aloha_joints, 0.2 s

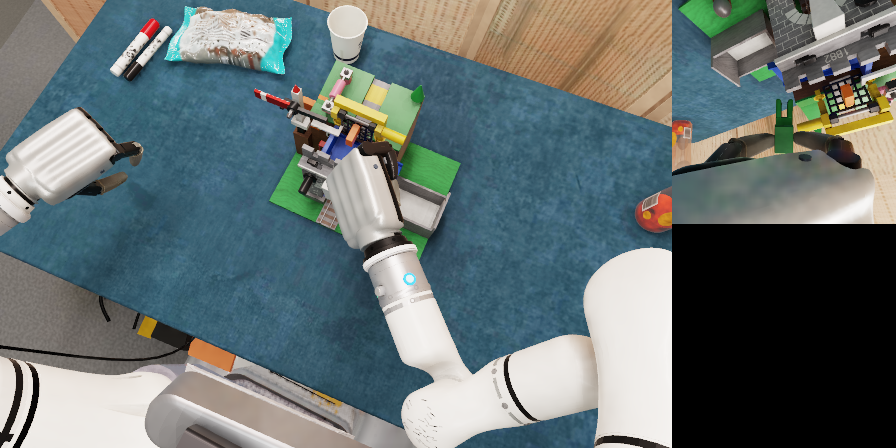R joints 72 -98 -6 -110 -51 92 -101, 381 -12 214, 71 -20 -68, 42 89 18, 16, tips -4 76 124, -2 118 130, -9 86 77, -27 86 72, -46 90 69. L joints -15 -63 19 -99 100 95 28, 259 328 185, 34 -16 -92, 84 -39 38, 16, tips -1 76 133, 0 117 139, 10 86 85, 28 87 81, 46 93 78. Camera 132 -46 767, 28 11 -95, 39 -92 0
[-0.269, -1.100, 0.338, -1.722, 1.750, 1.651, 0.486, 0.17, -0.001, 0.076, 0.133, 0.000, 0.117, 0.139, 0.010, 0.086, 0.085, 0.028, 0.087, 0.081, 0.046, 0.093, 0.078, 1.255, -1.706, -0.106, -1.915, -0.893, 1.606, -1.771, 0.17, -0.004, 0.076, 0.124, -0.002, 0.118, 0.130, -0.009, 0.086, 0.077, -0.027, 0.086, 0.072, -0.046, 0.090, 0.069]

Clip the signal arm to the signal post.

[-0.269, -1.100, 0.338, -1.722, 1.750, 1.651, 0.486, 0.24, -0.001, 0.076, 0.132, 0.000, 0.116, 0.139, 0.010, 0.086, 0.085, 0.028, 0.087, 0.081, 0.046, 0.093, 0.078, 1.412, -1.751, -0.040, -1.782, -0.829, 1.516, -1.855, 0.00, -0.004, 0.076, 0.124, -0.002, 0.118, 0.130, -0.009, 0.086, 0.077, -0.027, 0.086, 0.072, -0.046, 0.090, 0.069]
